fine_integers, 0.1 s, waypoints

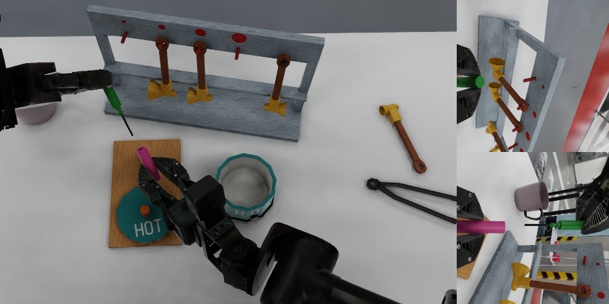R 476 110 72, 75 60 -29, 60 -79 -9, 17. L 568 170 202, 49 -56 -67, -18 -82 55, 15. Camera 147 2 865, 41 -4 -91, -2 -100 3
47569,10968,7205,-21284,-6398,-15204,1681,56805,17040,20229,24218,-168,7203,1482

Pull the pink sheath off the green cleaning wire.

47682,6317,9391,-21763,-6214,-15036,0,54403,12528,21168,24044,-1757,8342,0
